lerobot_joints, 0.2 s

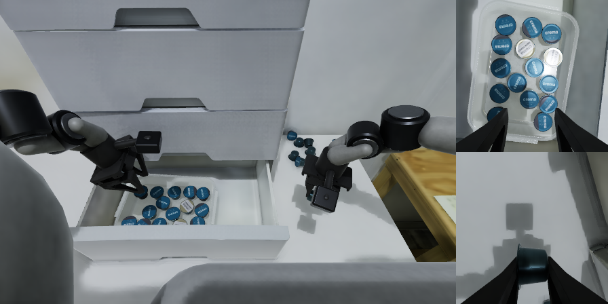R joints -47 69 -62 -123 -31 -22 -68, 376 -154 124, -5 9 -99, 40 91 6, 25. L joints -70 89 -82 -119 22 11 -53, 367 252 192, 3 -38 -93, -100 -8 0, 44. Torso joints 587. Base. Camera 64 61 596, 70 0 -72, 0 -100 0
{"right_j1.pos": -46.6, "right_j2.pos": 69.3, "right_j3.pos": -62.0, "right_j4.pos": -122.6, "right_j5.pos": -30.8, "right_j6.pos": -22.3, "right_j7.pos": -68.1, "right_grip.pos": 28, "left_j1.pos": -70.3, "left_j2.pos": 88.6, "left_j3.pos": -82.3, "left_j4.pos": -118.9, "left_j5.pos": 21.6, "left_j6.pos": 10.8, "left_j7.pos": -52.9, "left_grip.pos": 49, "t1.pos": 586.8, "forward.pos": 0.0, "left.pos": 0.0, "turn_left.pos": 0.0}

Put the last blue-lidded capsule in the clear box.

{"right_j1.pos": -46.4, "right_j2.pos": 71.8, "right_j3.pos": -62.5, "right_j4.pos": -124.4, "right_j5.pos": -26.5, "right_j6.pos": -16.0, "right_j7.pos": -66.3, "right_grip.pos": 24, "left_j1.pos": -71.1, "left_j2.pos": 88.6, "left_j3.pos": -82.8, "left_j4.pos": -121.7, "left_j5.pos": 23.3, "left_j6.pos": 12.8, "left_j7.pos": -51.3, "left_grip.pos": 53, "t1.pos": 586.8, "forward.pos": 0.0, "left.pos": 0.0, "turn_left.pos": 0.0}
